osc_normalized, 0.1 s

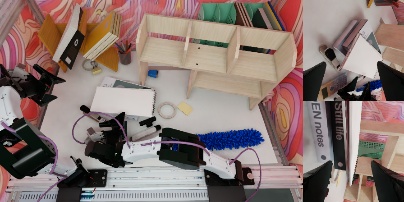R 237 145 92, 98 4 -18, 18 0 98, 71. L 332 414 207, 71 -27 -65, 40 -60 70, 93. Camera -112 14 849, 50 0 -86, -1 -100 -1

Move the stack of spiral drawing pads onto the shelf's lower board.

[0.033, 0.003, 0.000, 0.000, 0.000, 0.000, -0.55, 0.000, 0.000, 0.000, 0.000, 0.000, 0.000, -1.00]
